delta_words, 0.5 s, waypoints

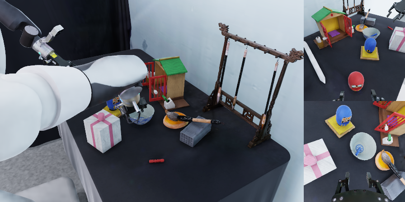R -58 484 689, 3 79 61, 90 -30 33, 43. L -361 513 1029, 75 61 -24, -31 0 -95, 68. Camera 621, 0 54 84, 100 0 0

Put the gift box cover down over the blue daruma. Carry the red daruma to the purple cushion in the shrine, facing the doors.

R left 60 up 10 near 25 tipaway 6 cw 7 tipleft 11 open 1 L left 4 down 2 away 3 tipaway 0 open 1
